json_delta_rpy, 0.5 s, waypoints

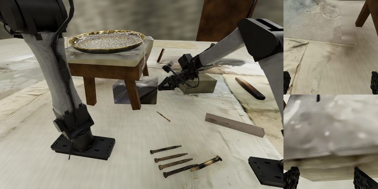R 359 70 74, -18 87 -45, 94 2 -34, 65. L 274 586 312, 83 1 -56, 0 -100 -1, 94. Camera -254 80 385, 85 12 -51, 15 -99 1

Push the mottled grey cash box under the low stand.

{"right": {"position": {"x": 15.2, "y": 67.6, "z": -1.9}, "rotation": {"roll": 3.5, "pitch": -0.3, "yaw": -3.4}, "grip": 0.68}}
